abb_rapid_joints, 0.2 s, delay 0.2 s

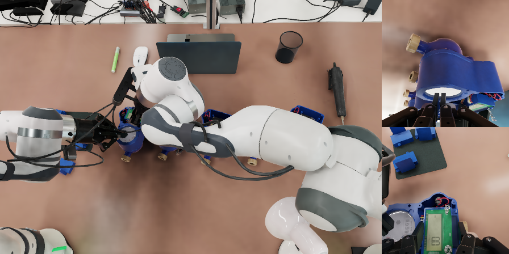R joints 59 65 -2 -51 16 142 -26, 448 264 121, 11 48 -87, 97 -26 -2, 52. L joints -13 -5 -9 -160 -105 146 -35, 370 299 118, 25 -67 -70, 94 34 1, 4. Camera 10 8 957, 42 7 -90, 5 -100 -5
T_ROB_R: MoveAbsJ [59.1,64.7,-1.5,-50.6,15.9,142.1,-26.3], vmax, fine, tool0;
T_ROB_R: g_MoveTo 52.0;
T_ROB_L: MoveAbsJ [-13.0,-5.2,-8.9,-159.8,-104.6,145.6,-34.7], vmax, fine, tool0;
T_ROB_L: g_MoveTo 4.3;

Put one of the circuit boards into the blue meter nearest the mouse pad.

T_ROB_R: MoveAbsJ [59.1,64.3,-1.0,-52.6,16.1,144.8,-27.3], vmax, fine, tool0;
T_ROB_R: g_MoveTo 12.0;
T_ROB_L: MoveAbsJ [-13.1,-3.5,-9.2,-159.6,-105.2,146.2,-33.8], vmax, fine, tool0;
T_ROB_L: g_MoveTo 3.6;
